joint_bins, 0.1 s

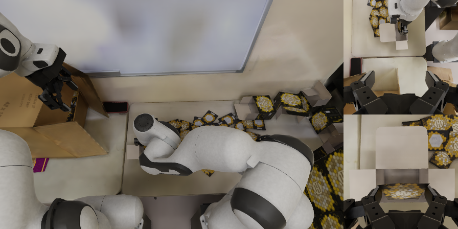R joints 39 -11 8 -151 -12 147 9, 319 94 192, 21 1 -98, 6 -100 0, 71. L joints 0 -30 19 -107 -7 73 61, 325 332 561, -1 -30 -96, -100 2 1, 85. Camera -102 11 1097, 55 -3 -84, -4 -100 1

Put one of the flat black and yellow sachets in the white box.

127 136 128 127 123 135 130 171 128 128 128 128 128 128 128 255
